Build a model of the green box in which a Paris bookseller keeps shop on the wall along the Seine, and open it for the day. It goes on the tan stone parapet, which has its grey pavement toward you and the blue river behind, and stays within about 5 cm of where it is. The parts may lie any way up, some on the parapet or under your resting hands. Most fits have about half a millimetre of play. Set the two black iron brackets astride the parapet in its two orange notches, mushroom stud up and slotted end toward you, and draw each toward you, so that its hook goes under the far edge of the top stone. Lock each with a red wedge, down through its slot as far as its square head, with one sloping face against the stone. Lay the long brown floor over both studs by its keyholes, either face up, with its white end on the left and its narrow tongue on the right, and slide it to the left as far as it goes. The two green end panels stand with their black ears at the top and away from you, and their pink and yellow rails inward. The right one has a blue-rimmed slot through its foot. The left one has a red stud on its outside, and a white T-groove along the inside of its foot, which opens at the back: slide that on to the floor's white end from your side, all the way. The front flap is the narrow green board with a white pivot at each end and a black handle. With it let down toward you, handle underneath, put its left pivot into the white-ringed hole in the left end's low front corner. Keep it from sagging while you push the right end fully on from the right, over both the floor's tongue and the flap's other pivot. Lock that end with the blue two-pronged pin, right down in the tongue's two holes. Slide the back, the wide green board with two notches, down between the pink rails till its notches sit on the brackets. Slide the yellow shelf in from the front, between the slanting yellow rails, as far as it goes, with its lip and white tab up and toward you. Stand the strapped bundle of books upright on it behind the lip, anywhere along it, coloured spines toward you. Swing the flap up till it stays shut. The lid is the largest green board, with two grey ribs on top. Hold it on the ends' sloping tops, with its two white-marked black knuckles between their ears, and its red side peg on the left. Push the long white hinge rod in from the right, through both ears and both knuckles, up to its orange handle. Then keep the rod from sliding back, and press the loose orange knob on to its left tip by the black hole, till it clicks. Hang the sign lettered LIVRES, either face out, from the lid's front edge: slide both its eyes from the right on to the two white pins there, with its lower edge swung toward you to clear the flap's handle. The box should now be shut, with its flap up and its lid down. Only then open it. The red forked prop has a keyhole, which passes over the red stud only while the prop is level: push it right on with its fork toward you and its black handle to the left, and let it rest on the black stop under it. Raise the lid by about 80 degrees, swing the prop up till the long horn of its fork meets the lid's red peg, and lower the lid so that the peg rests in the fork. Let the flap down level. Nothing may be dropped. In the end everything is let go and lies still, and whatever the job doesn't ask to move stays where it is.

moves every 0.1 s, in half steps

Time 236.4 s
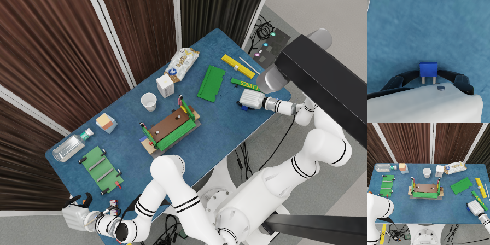C570 R581799376500600500407500538030e624697351 L411739263497566575405522477019e493672276

R500502500500500500474
R500500500500500500478
R501500498500500500478
R500500500500500500478
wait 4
R500494500 L499498497498504504500
R500490500 L500498496498508508500
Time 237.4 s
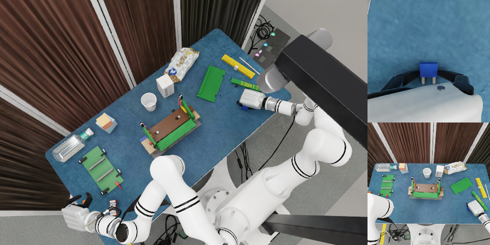C570 R581799376500600500407500538028e624696351 L411739263497567574405521478019e493672276

R497472501 L502496492496514513500
R496458500499500502490 L504496491493522519500
R485452499493502505490 L503494488493526523500
R476454495489502510490 L503494488493526523500
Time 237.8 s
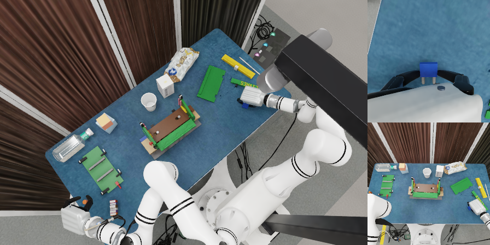C570 R580792376498600498408499539028e624690352 L412738261499570571401507491019e488682274

R461464494482504514490 L505494489493528523500e447526462
R452474493476508517490 L505492489492528525500e434492448
R450480494477506520490 L502488492499524521500
R456484494481506517490 L500486496500522518500
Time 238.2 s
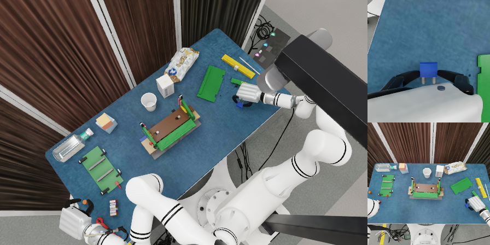C570 R571786374484597481411494544028e622686353 L413737258500575566402489513019e476685264

R466488497486504511490 L500492496499518515500e459492456
R469490496487502509490 L500492496498514513500e464486460
R475492497489502508490 L501492498499514511500
R479492499492502507490 L501492498499512511500
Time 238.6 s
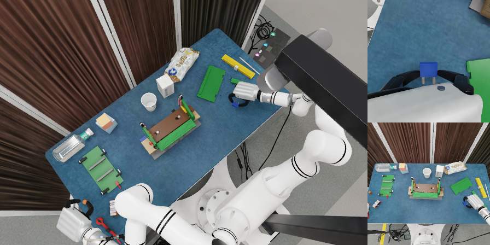C570 R566784373477593473412493547028e620685354 L413736256500577564405480524019e470684257

R481494498492502507490 L502496496500510509500e477488469
R483494499493502505490 L501496498498510508500e476478466
R484496497493502505490 L501490498501514512500
R481494498493502505490 L502490496496520518500
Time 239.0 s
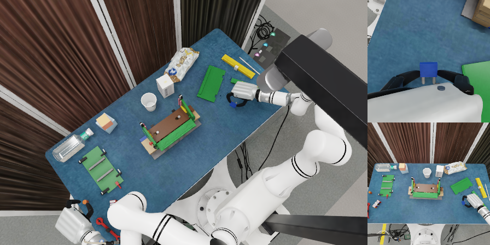C570 R563783373473591468414492550028e620686354 L413735255499579562410473533019e466683251

R486496498496500505490 L503494495495518515500e477496456
R491496500 L501498498498510508500e483484470
R496498500 L499492502
L499496502
